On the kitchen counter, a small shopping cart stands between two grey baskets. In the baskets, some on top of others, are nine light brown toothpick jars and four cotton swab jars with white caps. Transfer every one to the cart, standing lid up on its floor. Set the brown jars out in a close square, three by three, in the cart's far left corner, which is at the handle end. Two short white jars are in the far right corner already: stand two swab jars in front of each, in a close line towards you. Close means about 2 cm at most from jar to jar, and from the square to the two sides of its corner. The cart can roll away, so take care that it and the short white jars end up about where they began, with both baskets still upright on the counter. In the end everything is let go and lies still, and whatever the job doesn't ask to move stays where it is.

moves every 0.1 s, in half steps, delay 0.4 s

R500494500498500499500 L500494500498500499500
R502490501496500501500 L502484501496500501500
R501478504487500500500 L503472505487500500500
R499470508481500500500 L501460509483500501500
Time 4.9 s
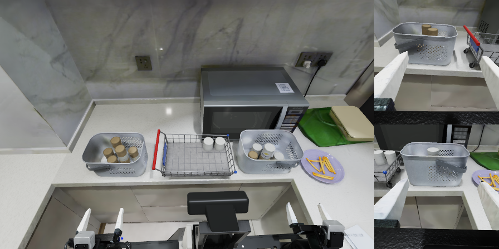C546 R599662308504500600600501496102 L431659302499497600600501501101

R501460517473500499500 L502448520477500499500
R500458525468500500500 L503440528473500499500
R499454542462500500500 L504436546466500499500
R499454554458502501500 L502436558465498499500
R496458575453498497500 L500442576460500501500
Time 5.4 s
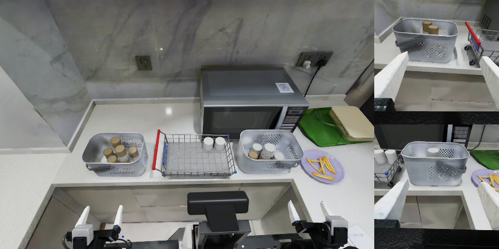C546 R599656308504509600600500496102 L431654304498509600600500502101

R494466587452494492500 L497448590458502507500
R495482604448492491500 L490462606457504509500
R494492614448488493500 L487474616457508509500
R494510625448486493500 L476496623458508507500
R497524630449486495500 L470510627460510506500
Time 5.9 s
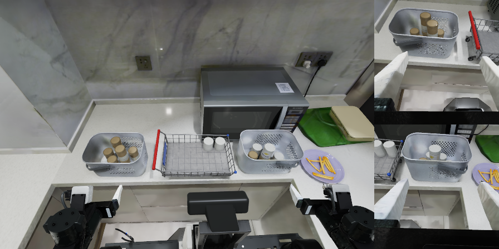C546 R597643320502537593600496499102 L431641319498541591600502502101

R499546628450486498500 L466530621461510502496
R502558625452486499500 L463542616464510501496
R506570614456490500495 L464552602467508497500
R507572604461492502495 L464558594470506496500
R506572582467494504500 L471556575476504496500
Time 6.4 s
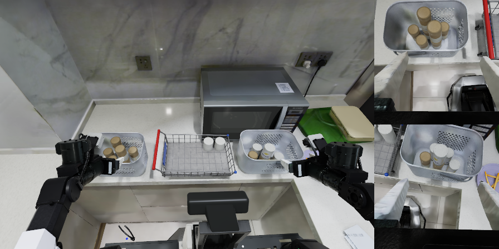C546 R595641345494566575598492515102 L426641347502570571599507491100

R507568568472496503500 L475552561480504496500
R506554546478498501500 L485536539486504497500
R506540534485500501500 L489520528494502500500
R503524516491500501500 L496508513
R502510507 L498498506
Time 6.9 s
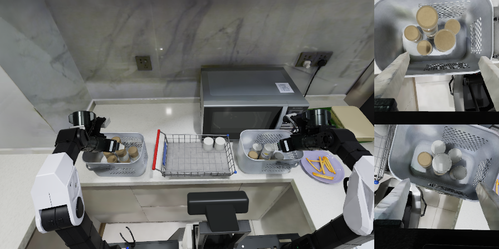C546 R596653366488583554597498525097 L419656367507586551599501485098

L501494503
L501492503
L502492501
L501492503
L502494501
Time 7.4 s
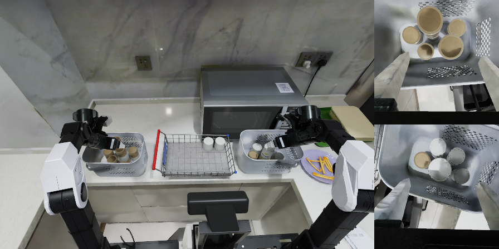C546 R596658370487586549597500526097 L417659370508587548599499485098

hold
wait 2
L508510503503502499487
L515518507508502496487
L520540511512502496480
L525556515514504496486
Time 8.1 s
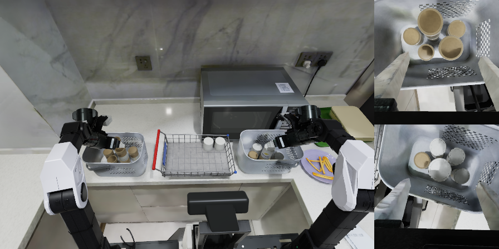C546 R596658370487586549597500526097 L417659370508587549599500484098

L519562513509502497480
L513558513507500498486
L507542511505500497490
L505534504
L504520501501500498493
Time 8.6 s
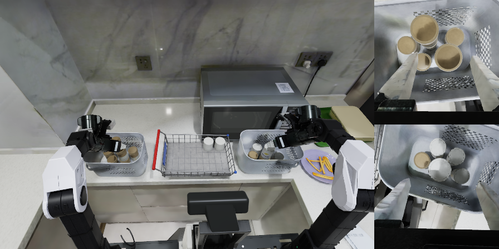C546 R596658370487586548597500526097 L420668374510581557598500483068

L504512501500500500494
L504504501
L502502501
hold
hold
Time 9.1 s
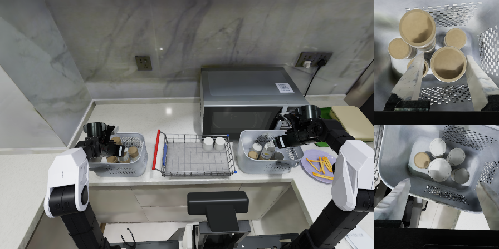C546 R596658370487586548597500526097 L421673375511579560598500483053

L502502501498500499477
L502502501498500499477
L507486498498500499484
L514470496498502499484
L532430504500506500484
L548396514504510501490
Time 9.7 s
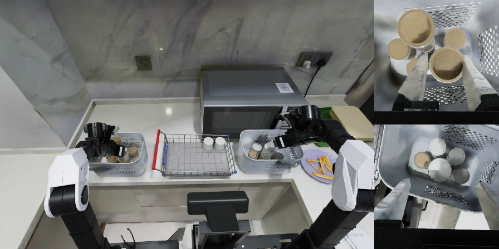C546 R596658370487586548597500526097 L421673375511579560598500482046

L578376526508516503490
L597378530508520501490
L627412536506524500490
L641450539504524499490
L655492535502526501490
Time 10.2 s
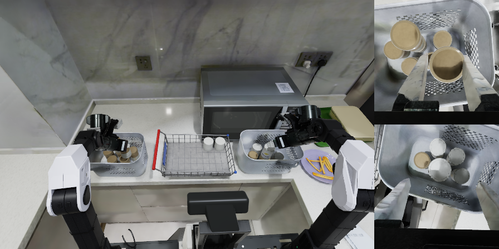C546 R596658370487586548597500526097 L430659376514582556597499477046

L656514533502524501490
L654536531503524499490
L648550531504524499490
L638566529502522501490
L630574527502520501490
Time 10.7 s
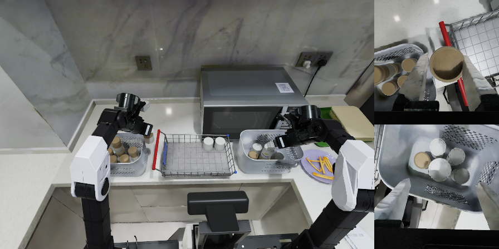C546 R596658370487586548597500526097 L463649384525580554592499460046

L608572524503516499490
L589564517503512499490
L559544513502508501490
L540526511503506499490
L520504509
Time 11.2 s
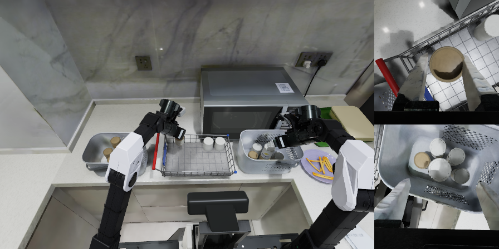C546 R596658370487586548597500526097 L495666390534580550583499444046

L507494504
L501488503
L501488503
L501490503
L501490503
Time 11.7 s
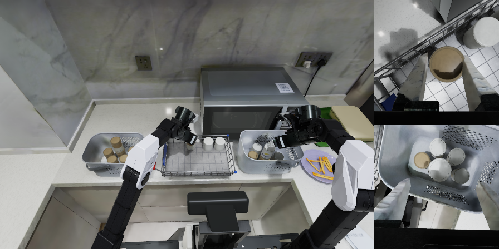C546 R596658370487586548597500526097 L503674392535580548581499441046

L499490502
L499490502
L499492502
hold
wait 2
R495514503494500498490 L510504501
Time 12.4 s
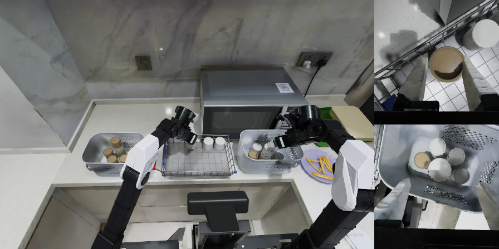C546 R596658370487586548597500526097 L504673392536580549581500441046

R490530505487498496490 L520506504499502502490
R484556511479498493485 L527520507
R479576518473498493489 L530538506499504504490
R481576519474498496484 L522540503
R485568518478498497490 L516532503
R491550514486498497493 L507520504
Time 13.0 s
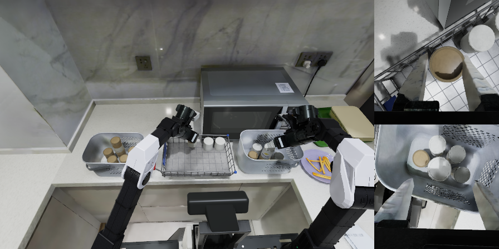C546 R596662371489590543597499525083 L506671394537578550580500441046

R494536511491498497500 L504512501
R496518507496500499487 L500510500497500501505
R494508504498500499489 L501510498
R496502501500500500469 L501508498497500501514
R497500501500498500474 L502508501498500499512
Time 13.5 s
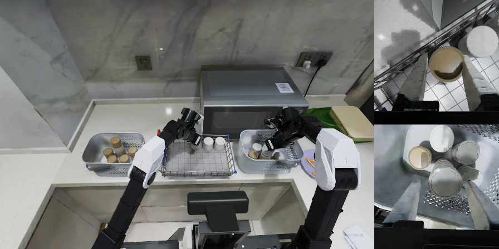C546 R594674374492595529597500526067 L509677394536579549580501440046

R490484499502498501479 L492496491498502499508
R482468496502498501479 L482488484
R461436491504494499479 L451468471503502499500
R442412489508490501490 L430444464508502494500
R422400487512488502490 L384440469509496492506
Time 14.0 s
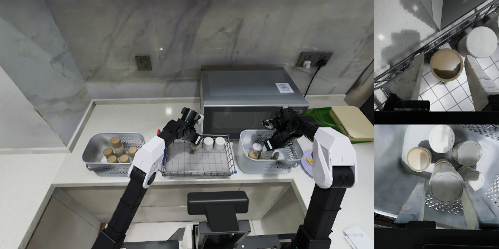C546 R593675374492596528597500526052 L509677394537579549580500440057

R412402485511488504490 L358446476509494492506
R400422483509484503490 L338464486509490492500
R393440485508484501490 L336472492509488492500
R384474482504484499490 L335480495509486492500
R377498484502482501490 L334484497509486492500
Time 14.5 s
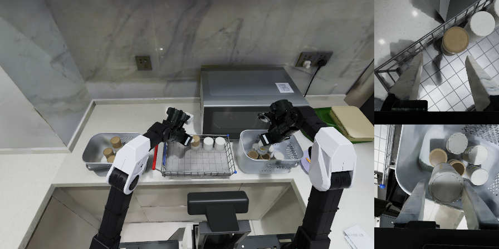C546 R580658371489595530595501531052 L492667387541575552578500438062

R380530481498482499490 L334490499511486493500
R384548482496482499490 L335494502511484493500
R394570483495484496490 L337500502509484492500
R401582486495484496490 L341504504508484494500
R417588485493486496490 L361508506508486496500
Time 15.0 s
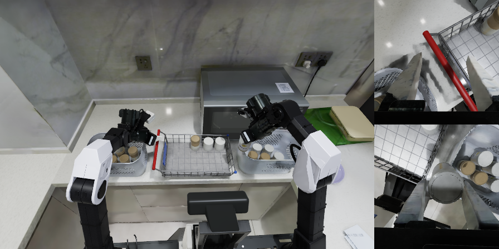C546 R555651367485593534591500541052 L454662387542567562583500444062

R427586484493488496490 L382514505504488495500
R449566489495492496490 L417506504504492495500
R465550492497494497490 L442506502503494497500
R482526496 L470504501
R492508497 L487504500
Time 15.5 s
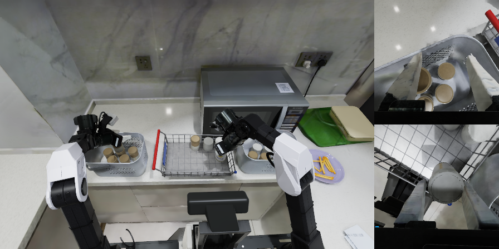C546 R532670364483595528586500551051 L419662388538559571588500453062

hold
hold
hold
hold
hold
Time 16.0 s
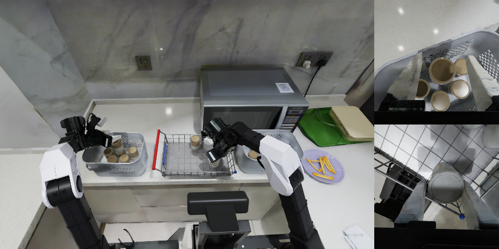C546 R529675363484595526585500552051 L414662388537558572589500454062

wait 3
R490514499499498502490 L500518500
R480526496497496501490 L498534499
R479532493 L501552498
R481532494 L505562497
R491526495 L504550499
R499518497 L506536500498502499500
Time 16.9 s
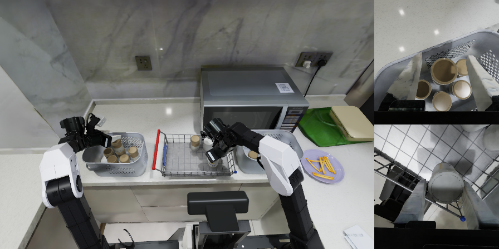C546 R528676363483595527585500553051 L413664388537557573589501454062

R500510500 L504516501500502500489
R500506500 L503508499500500500489
R500504500498498499514 L503502499500500500471
R500502500498498499509 L503500499498500499477
R505486497500498500506 L507482498498502499484
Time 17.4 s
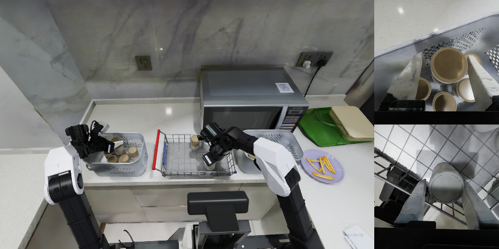C546 R525680363483595526584500554051 L413674388537558573589500454058

R508472494 L513470494497502501484
R526456492500494500500 L538440494497506501484
R538444494500490500500 L563410496501510504490
R582438506499492502500 L596388503505516504490
R614436519501492503500 L616388505508518503490
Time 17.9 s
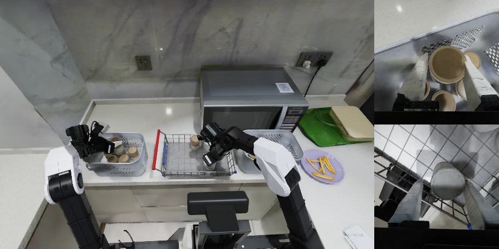C546 R526679362484596525584500555060 L413674387538560570589497454046

R647446528500496500500 L634410509506518502490
R659458530498498499500 L642426510506518500490
R666480532495500496500 L653454509506522500490
R668494535492500493500 L657472508506522500490
R662518533490500492500 L657502510505520497490
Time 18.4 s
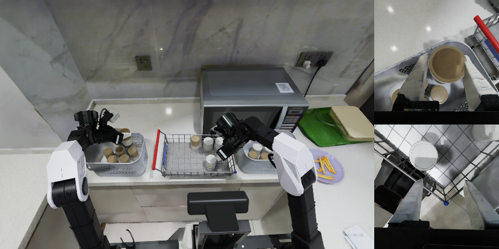C546 R544667364481596522576500565060 L434654387544561566584498445046

R660538532488502492500 L654524514507520498490
R652566524481502487500 L635562512504520499490
R646578524481502487500 L621590509501518498490
R621582517480500489500 L590594507498512499490
R601578513482500490500 L570584505498510499490
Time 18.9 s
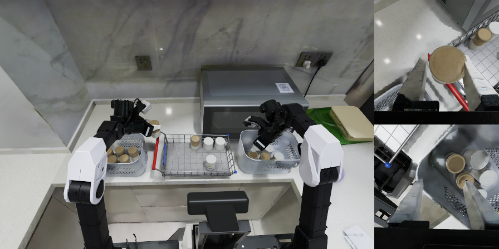C546 R581666371486597517572498570060 L470649391555557562575501433046

R568560506485500493500 L545558504500508500490
R546546503489500494500 L530538504
R523526501494500498500 L516514503
R510512501 L511502499
R504504499 L504494499
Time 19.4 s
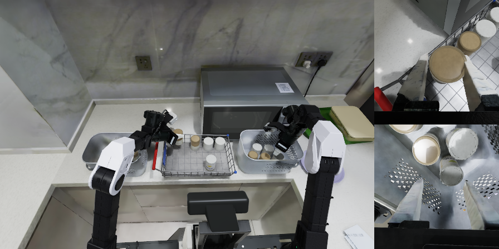C546 R607681375495600505571500571060 L490670393561558554567499426046

R504504499 L504494501
R504504499 L504494501
R504502499 L504494499
L503496499
L503496499
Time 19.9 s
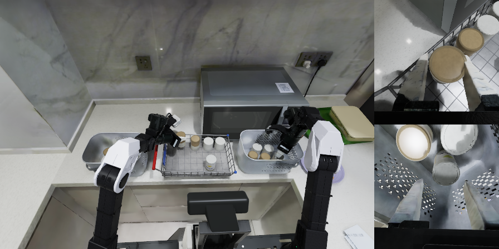C546 R610684375496600503570500571060 L492672393561557554567500425046

L500496500
L500496500
L500496500
hold
hold
hold
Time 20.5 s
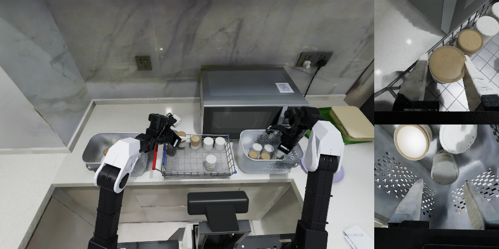C546 R610684375496600503570500571060 L492672393561557555567500425046

hold
R494512504502500501500 L504512501500502500490
R489524507506500502500 L510522501501504498490
R491540503502500501500 L512536502
R497548495497500497500 L515548501496504499490
R499538496 L511546499
R497530495 L508536501
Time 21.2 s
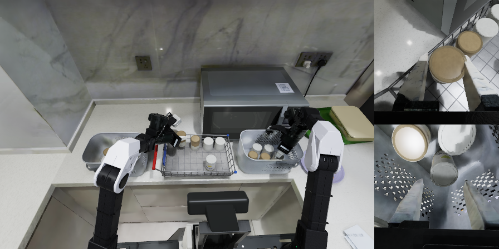C546 R610687376496600504570500571060 L493671394562555556566501425046

R496514499498500499495 L504522499
R496504499498500499495 L503514499
R497500501500500500472 L500510500500502500505
R497498501500500500474 L500508500
R498480499499502497479 L500508500499502502514
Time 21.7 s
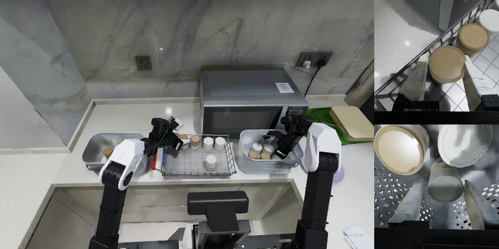C546 R610695375497600503571500571058 L495679394563556554565499424046

R499462496499506497479 L500506500497500501512
R501428492503512499480 L486496491495500503508
R504402487506514502490 L473482485494500506500
R484378484518512510490 L449458475492500512500
R464370482526510517490 L429434472492500512500
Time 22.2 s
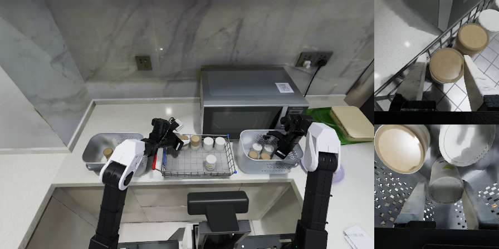C546 R610692374497600500573502568051 L495679393564556553564499423057

R425370479532502519490 L394422475491498514500
R396372482535496520490 L368426479489498515500
R365388482532488519490 L346442486486496516500
R355404481527486515490 L338456492486494516500
R342432481518484510490 L338480499483492520500
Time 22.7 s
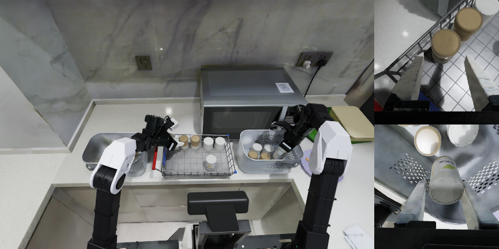C546 R604670371488599512579502562051 L483671387559566546562499422057

R337450481515484507490 L337508500477492524500
R341488478504484499490 L363544505477490524500
R345518478498486493490 L387566509478488522500
R373552483489490488490 L429586510479488518500
R399576485484492484490 L461598516482490515500
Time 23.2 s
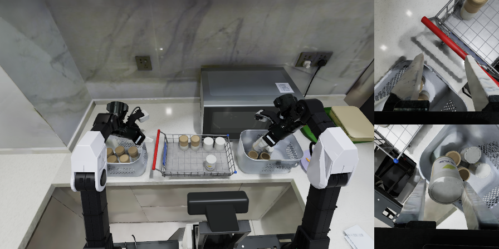C546 R571652367475593525574502567051 L446662383546581537563500422057

R440570490484494486490 L484580511486494510500
R464554494489496490490 L496562507489496507500
R484530497494500494490 L501532503494498504500
R494510498 L503514499
R496502499
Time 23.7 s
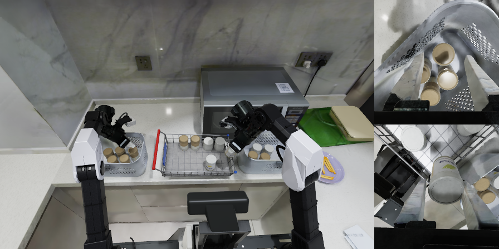C546 R544662363483597517570500571051 L428681386529592528570500429057

hold
hold
hold
hold
hold
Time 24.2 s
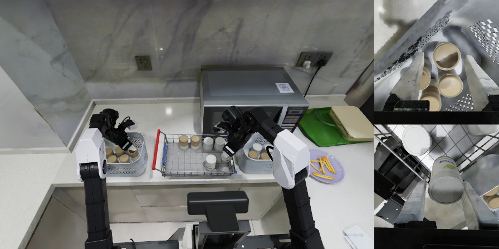C546 R543665363485598515570500571051 L429683387527592527570500429057

hold
R497504495498500499490 L499510496498498499500
R497510489496502499490 L499518491498496499500
R492542493490502492490 L502538494
R487568500485500487490 L505546497
R486576504484498484490 L506542500
R488574504484498486490 L506532500500504500500
R492554504489498490490 L504516501501502498495
R495538503492498493490 L503508499501502498495
R497520501 L500502500500500500474
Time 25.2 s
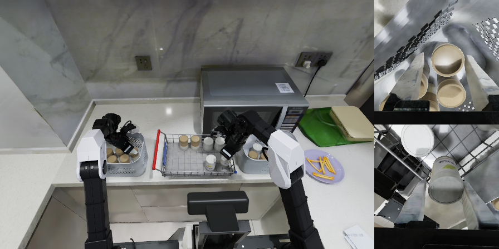C546 R541673362491599509571500571051 L429692386527593526572499430057

R500512500 L500500500500500500476
R500506500 L507482498501500498483
L515464494503498497483
R500500500500500500514 L517434493506494494483
R500500500500500500509 L519406494511490493490
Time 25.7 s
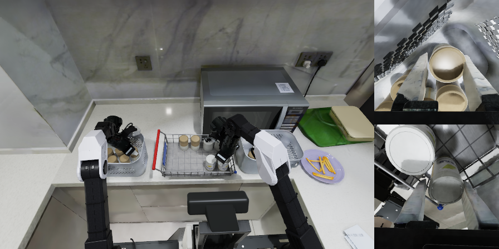C546 R540682362496600503570501571051 L430693386527593527571499430047

R509488492500504500507 L508386494515486492490
R520478485502508501500 L500378494515486492490
R532454475503520503500 L499370491515482494490
R538432468506532506500 L499366491515478494490
R553416480514550509500 L519382487514482496490
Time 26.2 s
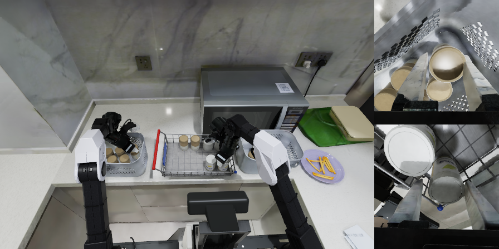C546 R540682362497600502571501571060 L433680384529591531576497435047

R566410491518564510500 L537402489513486498490
R588428515523574508500 L574432487509490499490
R603448532525580506500 L604448486507494498490
R614478549526584504500 L625474485502500501490
R618498558527584501500 L632496485499500502490
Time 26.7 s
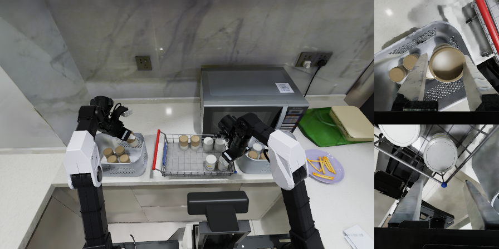C546 R550670356495600508591501543060 L436653381527586543586498449047

R619524565525584496500 L632524489496502505490
R620540570523584493500 L628540490494504506490
R616558570518580491500 L616564493490504505490
R610572568515576488500 L606586498487502506490
R590578560508562488500 L587594499487502506490
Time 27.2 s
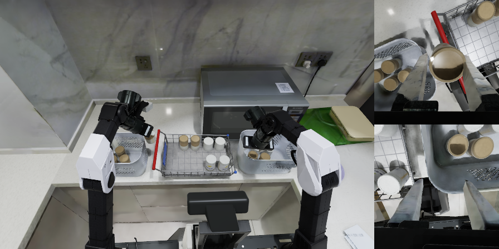C546 R575666369509595530596500471060 L463649378523586544589499454047

R572576549503550491500 L573590501489502507490
R549558535501534492500 L547566503492500506490
R535542527500522494500 L533548503
R518524515499510497500 L515522505
R510512508 L503502503
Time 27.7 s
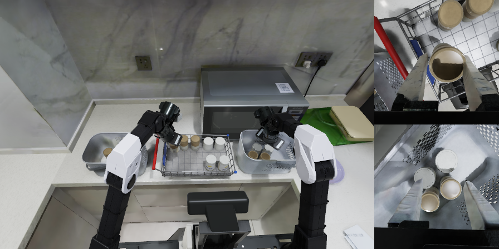C546 R599679385538588530561501420060 L488669377519592535589500454047

R506506502
R504502501 L499496502
R504502499 L499496502
R504502499 L501494503
R504502499 L499496502
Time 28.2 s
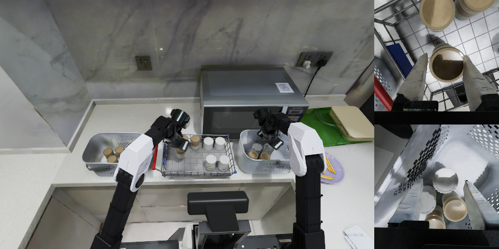C546 R602683388541587528555500417060 L490674377518592534589500454047

hold
hold
hold
hold
hold
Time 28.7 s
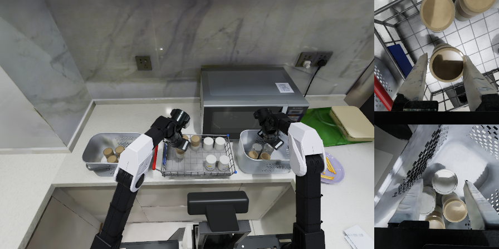C546 R603683388541587527555500416060 L491674378518592534589500454047

R495514496 L511514504497500501490
R489528494501498498500 L521526507
R495542496501500498500 L523536508
R502546501 L519540506497500503490
R505538504500502500500 L509526503
R504532501 L504518499
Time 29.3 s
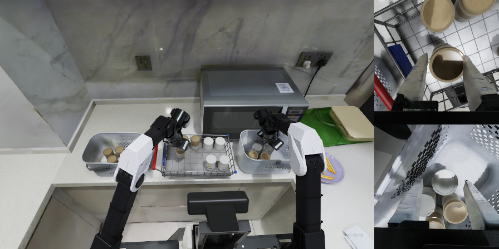C546 R603686387542587527555500416060 L492674379518592535589500454047

R504518501499502502495 L503510499498500499504
R502508501499500502495 L503506499
R502500501500500500472 L503504499498500499514
R500498500500500500474 L501502498499502502511
R507484498501498498478 L501490498499496502507
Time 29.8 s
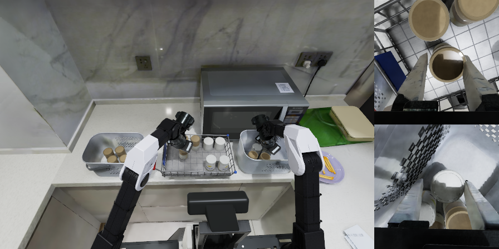C546 R603693388542587527554500416059 L494679380517592534589500454047

R515470494504494495478 L503474499501492498500
R515432492508486490478 L491456503505486497500
R511396491513480485490 L474454502505480497500
R482370496520472485490 L441450501509466499500
R457360496523464487490 L413444502511456497500
